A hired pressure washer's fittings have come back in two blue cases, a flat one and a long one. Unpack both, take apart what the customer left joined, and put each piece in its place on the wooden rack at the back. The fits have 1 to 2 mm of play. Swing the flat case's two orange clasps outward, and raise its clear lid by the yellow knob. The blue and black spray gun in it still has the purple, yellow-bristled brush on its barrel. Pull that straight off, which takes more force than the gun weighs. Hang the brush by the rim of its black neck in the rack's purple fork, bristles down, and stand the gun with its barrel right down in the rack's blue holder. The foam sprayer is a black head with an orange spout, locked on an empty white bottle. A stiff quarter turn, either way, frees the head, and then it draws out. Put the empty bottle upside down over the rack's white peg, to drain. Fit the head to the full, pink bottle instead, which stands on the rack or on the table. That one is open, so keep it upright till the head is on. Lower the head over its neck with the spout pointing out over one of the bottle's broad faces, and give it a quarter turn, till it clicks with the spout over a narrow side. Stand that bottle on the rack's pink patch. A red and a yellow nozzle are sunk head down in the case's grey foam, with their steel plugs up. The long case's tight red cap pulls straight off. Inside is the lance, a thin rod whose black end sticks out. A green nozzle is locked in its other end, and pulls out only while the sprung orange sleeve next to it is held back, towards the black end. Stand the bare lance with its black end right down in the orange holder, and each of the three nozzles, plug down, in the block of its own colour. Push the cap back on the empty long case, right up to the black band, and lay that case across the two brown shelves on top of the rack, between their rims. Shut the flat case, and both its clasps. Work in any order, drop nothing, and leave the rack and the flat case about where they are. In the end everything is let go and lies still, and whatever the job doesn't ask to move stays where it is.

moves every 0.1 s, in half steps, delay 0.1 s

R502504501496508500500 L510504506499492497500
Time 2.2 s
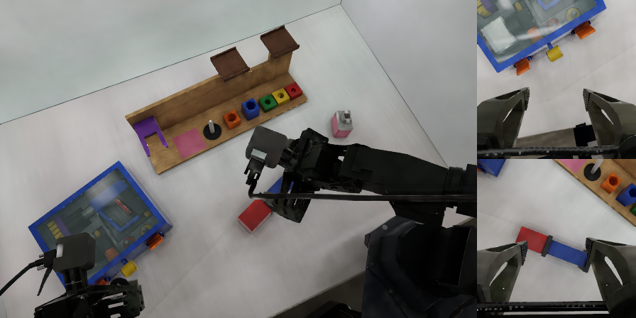C569 R514641293462588528458510410068 L443651242494598518402498480068

R503510502493516500500 L521506512500486493500
R503512502491520499500 L526506518501482491500
R503512502491520499500 L524504522502480492500
R503512502491520499500 L525500524504480493500
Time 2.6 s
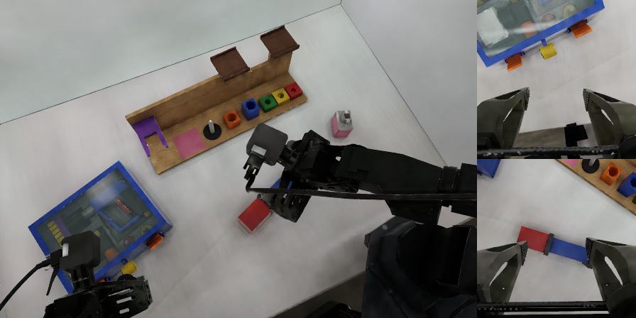C569 R515643293465590527451507413068 L447653242496599516404501472068

R501510503493520500500 L526498530504480493500
R502510504493520500500 L525498532504480493500
R501508503492520502500 L525498532503482495500
R498504503495514501500 L517494526505488496500
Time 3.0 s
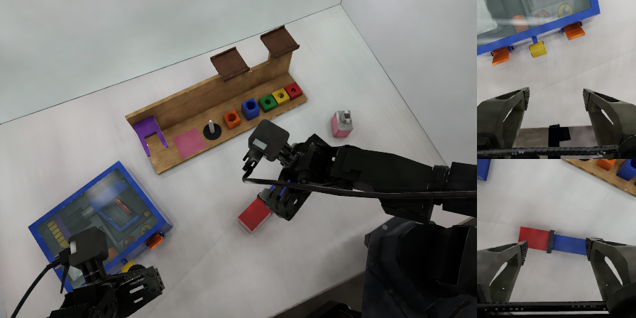C569 R516645293469591526440502420068 L452655245499599515409505460068

R500504504495514501500 L518494525505488496500
R500506504495518501500 L520496528503482495500
R501508505493520500500 L526498530503482495500
R500508504493520500500 L527496533504482493500
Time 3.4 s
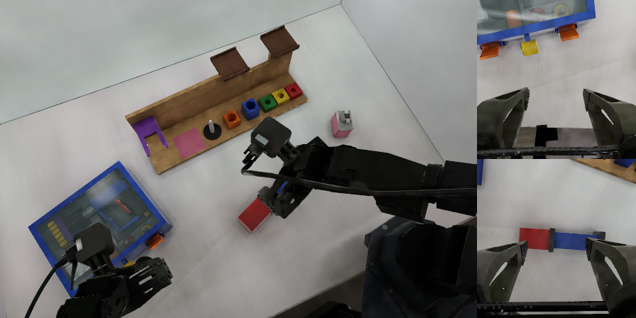C569 R517647294471592525432499426068 L456656247500599514413507451068

R500504504496514500500 L520494528503486495500
R497502505497516501500 L519496527503486495500
R496502507496518502500 L523496528503482495500
R496504507495520501500 L526496530503480495500
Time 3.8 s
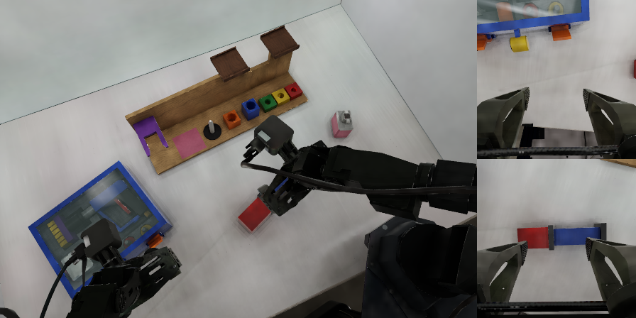C569 R518650294475594525425497434068 L460657249502599513419509443068

R496504507495520501500 L529498529503482495500
R494500506496514502500 L521496527505488496500
R493498508498514503500 L521496527505486496500
R492500509496518502500 L523496528503482495500
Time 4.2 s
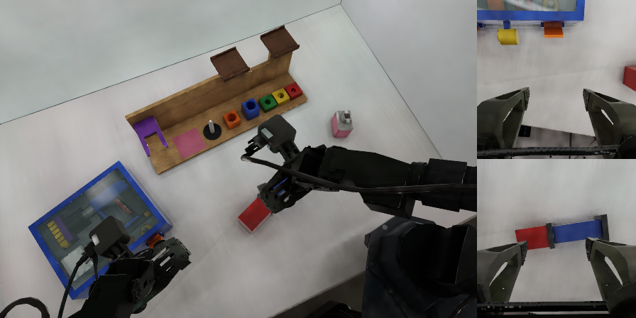C569 R519652294479595523418495444068 L464658252503599513426511433068

R495504509496520502500 L528496531503482495500
R495502509496522502500 L528496531504480493500
R495498509497514501500 L521494527503486495500
R494500510497514501500 L521494527503486495500
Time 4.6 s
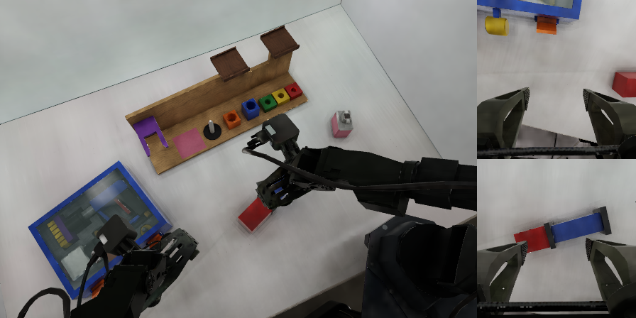C569 R519654294482596522412494453068 L468659255504599512434512426068

R494502510496518502500 L523496528503482495500
R495502509496522502500 L529496529503480495500
R495504509497522501500 L529496529503480495500
R495504509497524501500 L531494530504480493500
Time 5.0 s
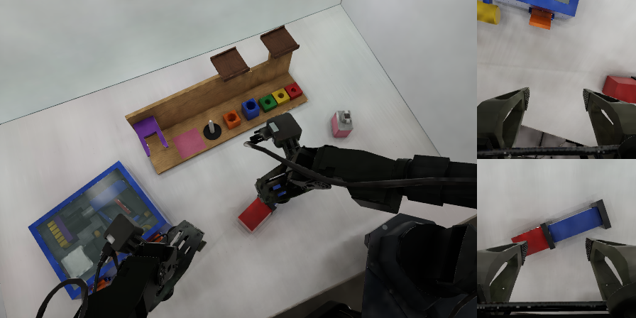C569 R520656294485597521407494464068 L472660257505599512443513419068

R495504509497524501500 L528496531504478493500
R495504509497522501500 L528496531504478493500
R493504508497520501500 L527496528503480495500
R493504508497520501500 L527496528501480494500
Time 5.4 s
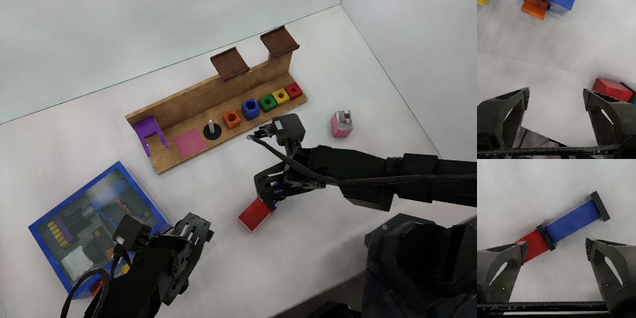C569 R521658295490597520403494478068 L477661260507599512455514412068

R495504509499522502500 L529496529501478494500
R496504511499526502500 L531496530502476492500
R495504509499520502500 L527494528504482493500
R495504509497520501500 L526494527503480495500
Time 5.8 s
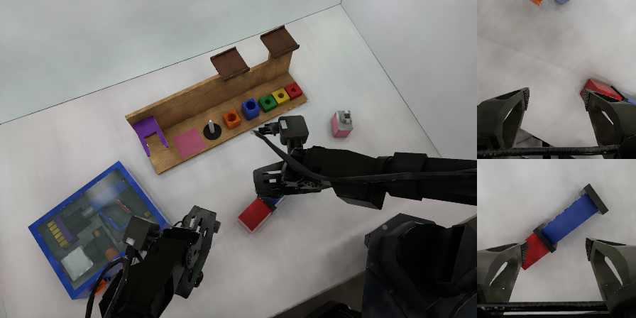C569 R522661295493598519400495492068 L482663263508599512467514406068

R497506510498524499500 L526494530503476495500
R497508510498528499500 L531496530502476492500
R495504509500520500500 L524494526503484495500
R495504509500520500500 L522494525503480495500
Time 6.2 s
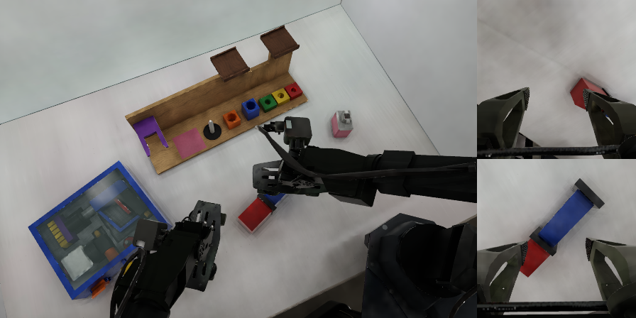C569 R523663295498598517400496508068 L486664266509599512481513403068

R496506511500524500500 L527496525502476492500
R497508510500528500500 L529496529502474492500
R497510510498530499500 L531496530502472492500
R498510511498532499500 L531498530502470492500
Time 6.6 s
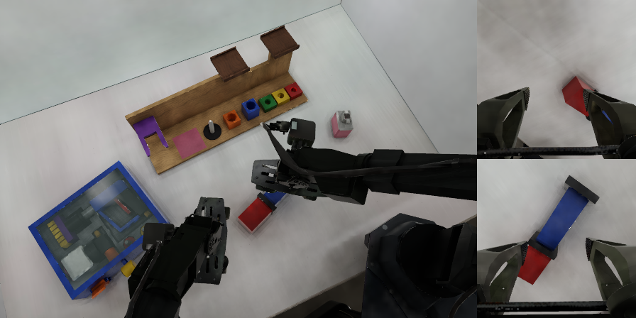C569 R524666296502599516403498523068 L490665268511599512496513401068

R497508510500530500500 L529496526502474492500
R498510508501530498500 L529496526501474491500
R498512508501530498500 L529496526501472491500
R497510510501528498500 L527496525502474492500
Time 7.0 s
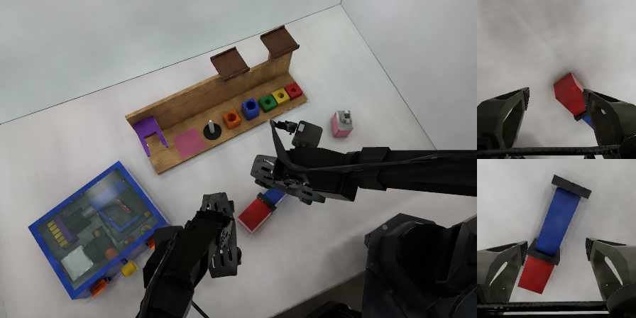C569 R525669296507599514409500542068 L494667271512598512514511402068

R497508510501526498500 L525494524502474492500
R495508509503526499500 L523494523500474493500
R497508510503526499500 L522494522500476493500
R495504509503518499500 L517492519501482494500
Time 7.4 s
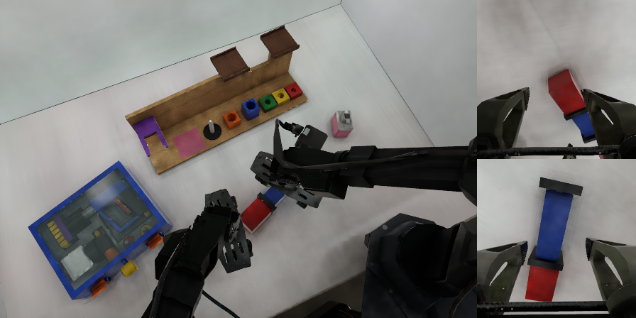C569 R525672297511599512418502557068 L498669273513598513531508405068

R495504509503518499500 L515492518503482495500
R495504509503520499500 L515492521503480495500
R495504509503520499500 L517494519501482494500
R495504509503518499500 L515492518501484494500
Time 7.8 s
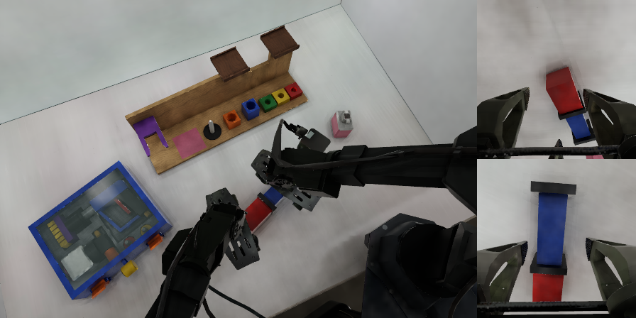C569 R526674297514598511426503567068 L500670274514598513542506409068

R496502507503514499500 L513490517503486495500
R495498509502508501500 L511490516503484495500
R495494509 L513490517503484495500
R494492506 L513492517501484494500
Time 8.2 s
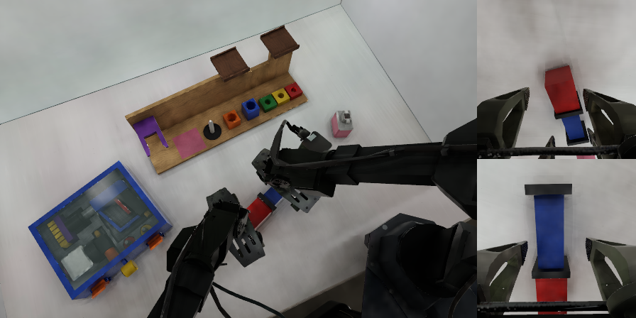C569 R526675297516598511431503572068 L501671275514598513550504414068

R492492505 L513492517501484494500
R492492505 L513492517501482494500
R493494503 L510490515502488497500
R496496502 L511488516502488497500
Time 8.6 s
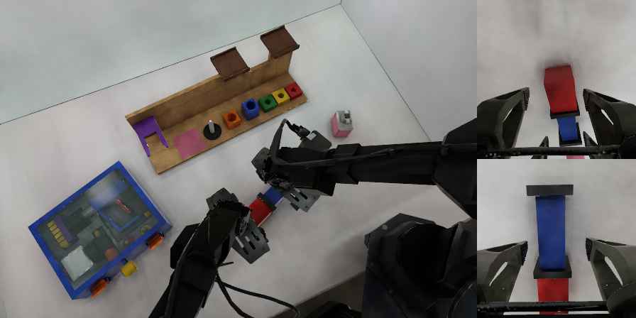C569 R526675298515598511431503573068 L502672276515598513559502419068

R496496502 L511488516501484494500
R496496502 L511492516501482494500
R497496501 L511492516501480494500
L511490516500484496500
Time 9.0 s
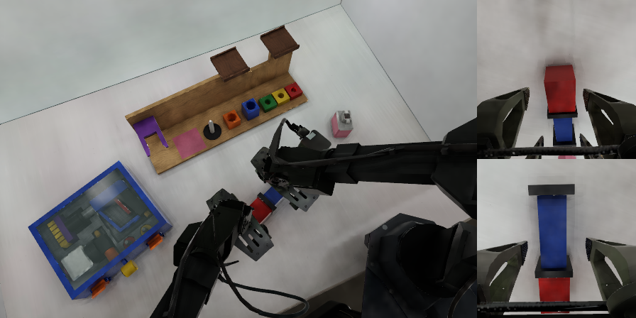C569 R525675298515598511431503573068 L503673276515598513566500425068

L510488515502490497500
L506486513
L504486512
L506486510
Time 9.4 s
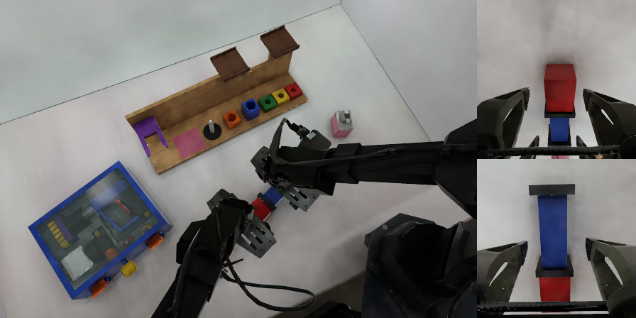C569 R525675298515598511431502573068 L504674277515598513570499428068

L504484512
L504486509
L503488507
L501490505
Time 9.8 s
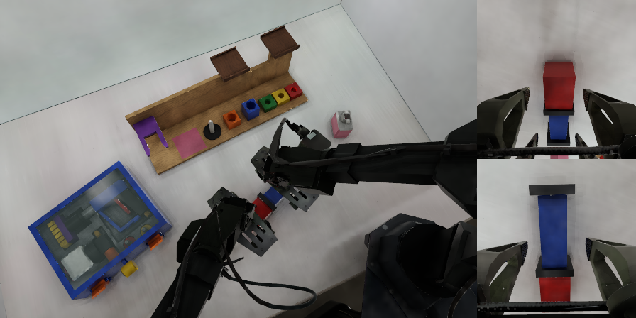C569 R525675298515598511431502573068 L504673278516598514570499429068

L501492503
L501494503
L502496501
hold
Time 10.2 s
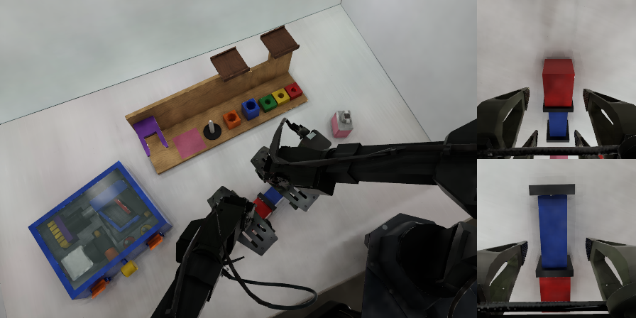C569 R525675298515598511432502573068 L504672278516598515570499429068

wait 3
L499504502
L500506504
L502518508
L503530507
L502532504
R501512503 L503534502
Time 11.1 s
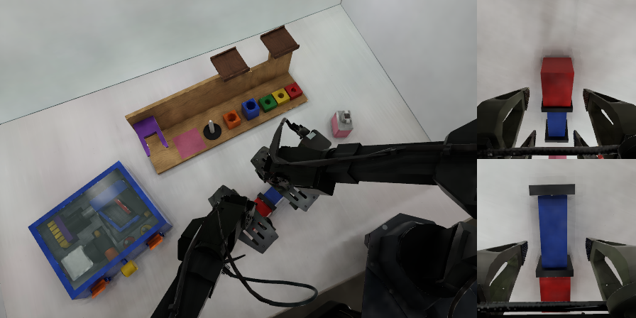C569 R525675298515598511431502573068 L505674280517597516571499429068

R503520507 L503538502
R504524505 L503534502
R508530502 L503532502
R509536501 L503534502
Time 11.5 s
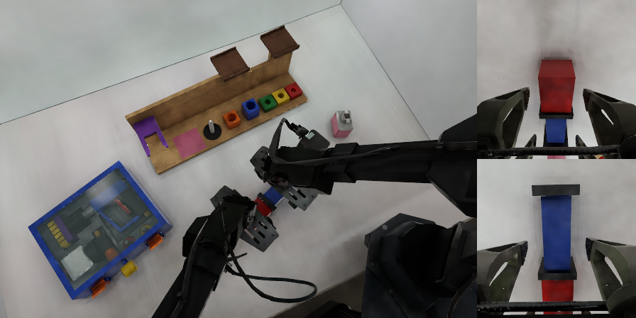C569 R525676299514598512431501572068 L506678280517597516571499430068

R511538502 L503534502
R513540501 L503536502
R514540499 L503536502
R514540499 L502536501
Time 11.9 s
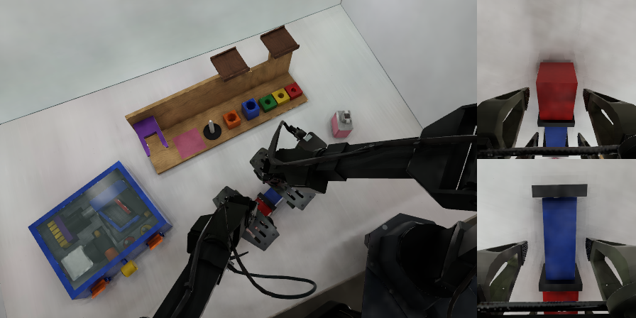C569 R525682300513598512431500573068 L506682281516597515571499430068

R515534498 L502528501
R515526498 L501524498
R513518494 L501518498
R513512494 L499514497
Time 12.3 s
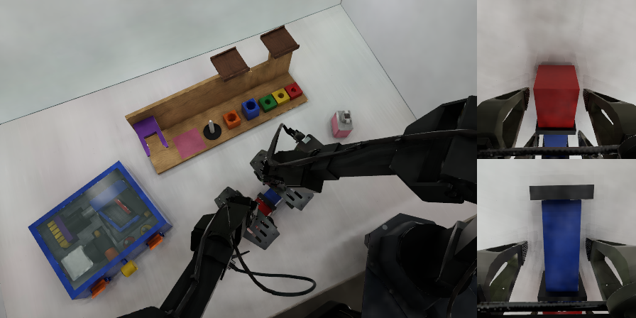C569 R525686301513598512431500572068 L507685282517597516571499430068

R513510494 L499512497
R513508494 L499510497
R513508494 L498512496
R513508494 L498512496
R510508494499502497460 L499508497500502500460
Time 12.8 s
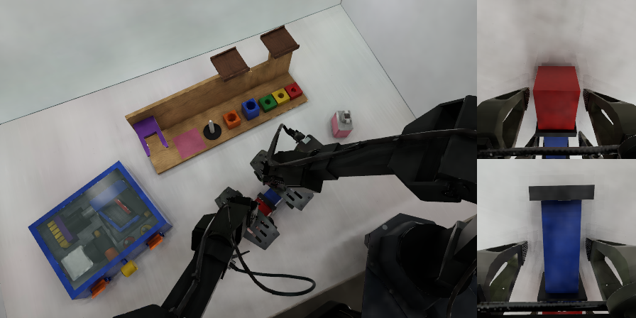C569 R525686301514598512431501573068 L507686282516597515571499429068

R509506493499502497460 L499504497500500500460
R506504494499500497460 L499502497500500500460
R504502498500500500464 L499504497500500500460
R503502499500500500464 L498504496500500500460
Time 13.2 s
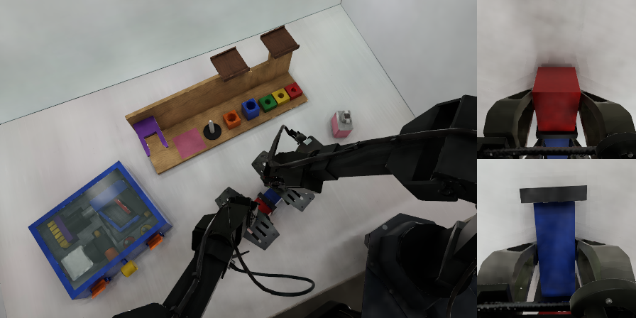C569 R526687300515598512432502573037 L507686282517597515570499429046

R501500498500500500464 L498504496500500500460
L493504491
L489502487
L482502483
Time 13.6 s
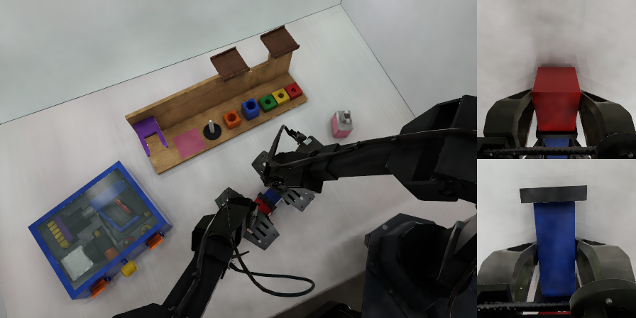C569 R526687300515598512432501573037 L507686282517597516571499429046

L479502480
L474502473
L470502468
L465502465
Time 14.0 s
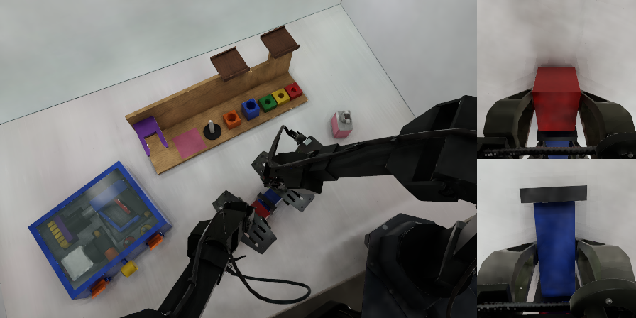C569 R526687300515598512432502573037 L505686280517597517570500429046

L467502466
L475500476
L475500476
L473500475
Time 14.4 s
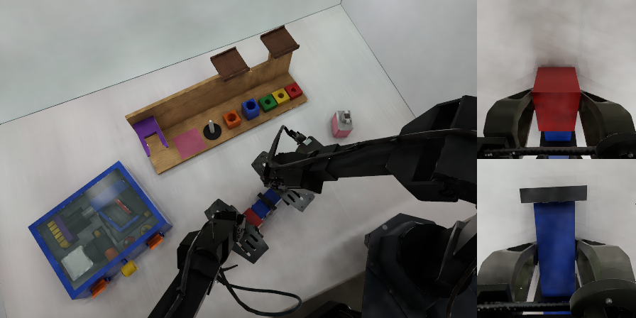C569 R526687300515598512432502573037 L502687275517597516570500428046

L469498474
L466498475
L474498482
L472498481
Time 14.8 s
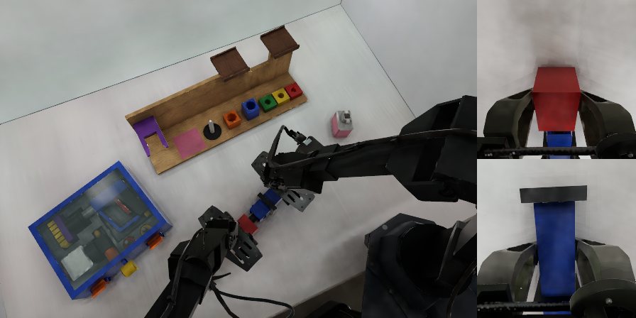C569 R526687300515598512432502573037 L498687272517597516569500428046

L471498478
L466498475
L467498473
L475498480
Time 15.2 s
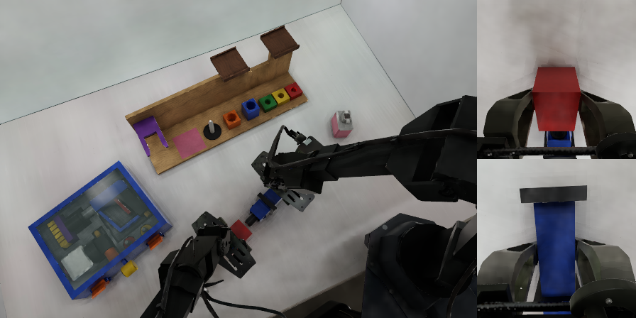C569 R526687300515598512432501573037 L495687268517597516569500428046

L483498490
L489498496
L482492503
L475486511
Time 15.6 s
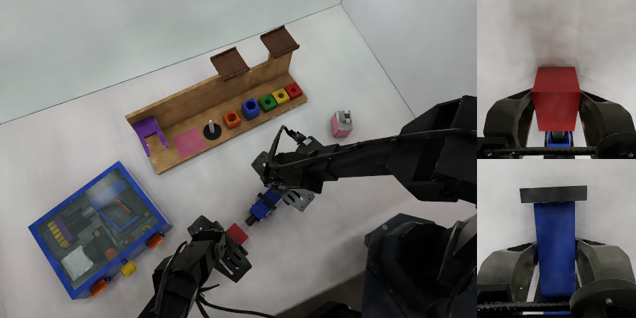C569 R526687300515598512432501573037 L493687267517597516570499428046

L471480518
L472476523
L477480531
L478482536
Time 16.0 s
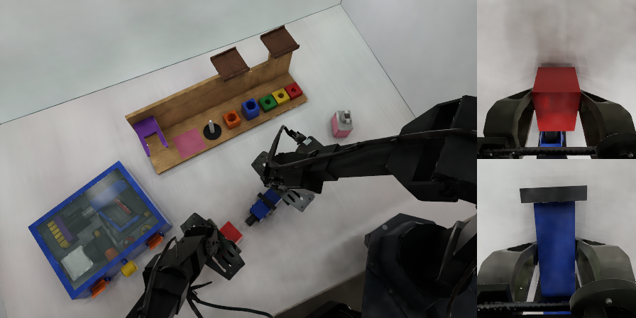C569 R526687300515598512432501573037 L489685269517598514570498428046

L477486538
L477492535
L480496530
L481498528
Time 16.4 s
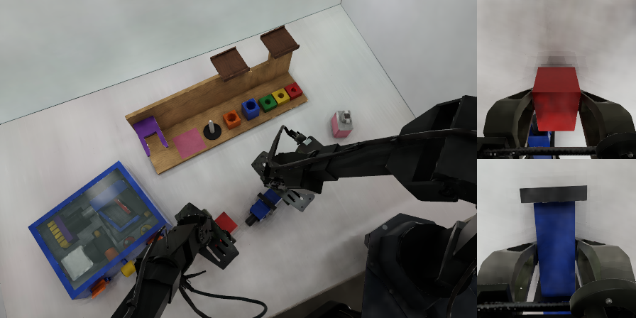C569 R526687300515598512432501573037 L487684273517597515570499428046

L482498526
L483498525
L484500523
L485500521
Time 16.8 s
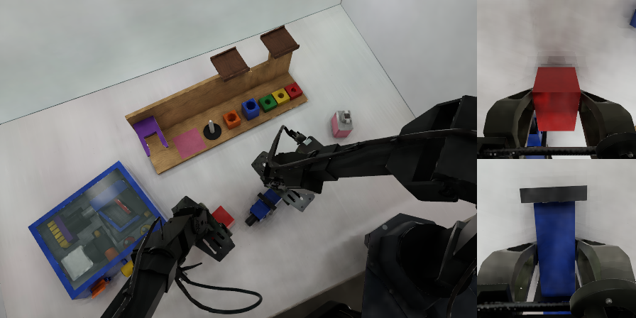C569 R526687300515598512432501573037 L485684277517597515570499428046

L485498521
L486498520
L487498518
L487498518
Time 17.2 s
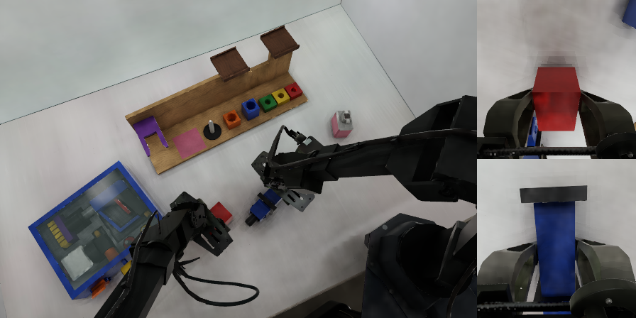C569 R526687300515598512432501573037 L484684279517597515570499428046

L485500517
L487498513
L489498510
L493498508
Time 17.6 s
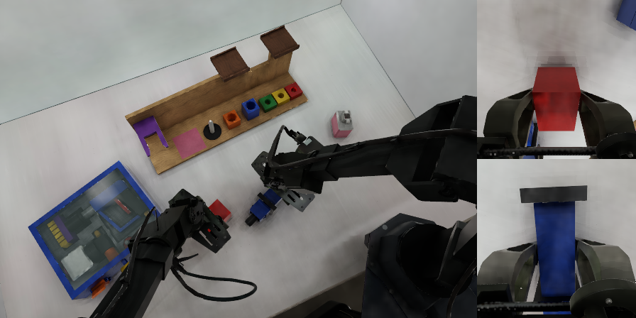C569 R526687300515598512432501573037 L483684280517597515570499428046

L492500509
L492504509
L492506509
L493506508
L492506509
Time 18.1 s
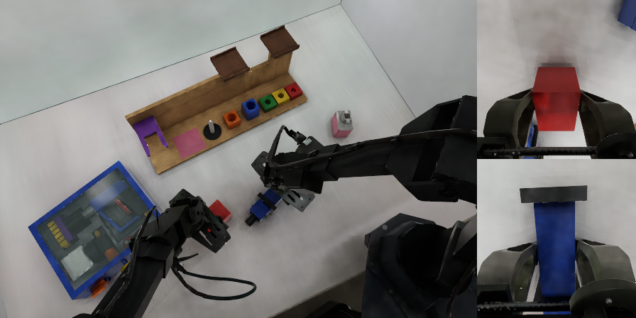C569 R526687300515598512432501573037 L483686280517597514570498428046

L491508507
L491508507
L493506508
L493504508
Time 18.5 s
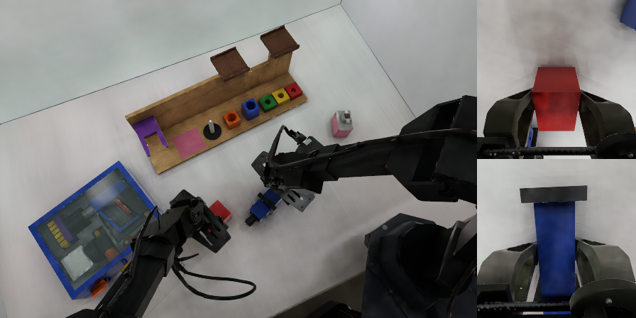C569 R526687300515598512432501573037 L483687281517597515570499428046

L491504507
L492504505
L491504504
L492504505
L491504504
L491504504
L491504504
L492504505
L492504502
L492504502
L492504502
L492504502
L492504502
L492504502499498502523
L492504502499498502523
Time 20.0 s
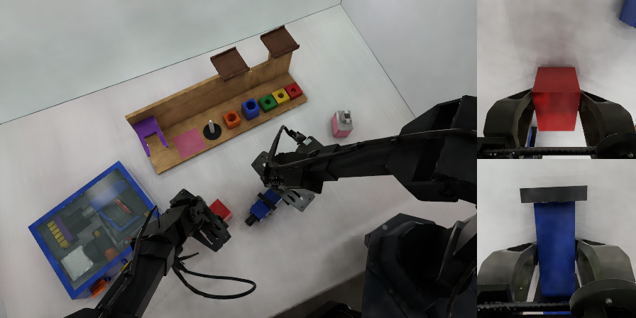C569 R526687300515598512431501573037 L483687281517597515570499428048

L492502502499498502519
L495496504
L500496504
L501496503
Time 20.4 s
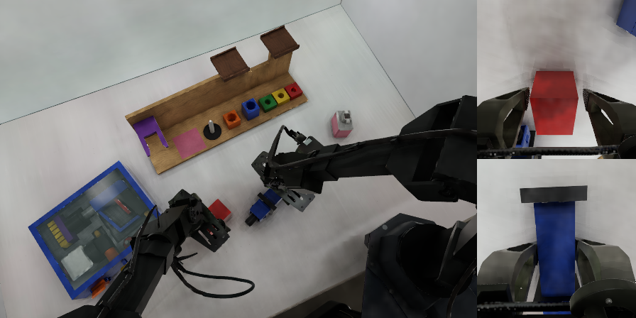C569 R526687300515598512431501573037 L482688281516598515570499428068

L501496503
L498486499
L498474496
L495464497
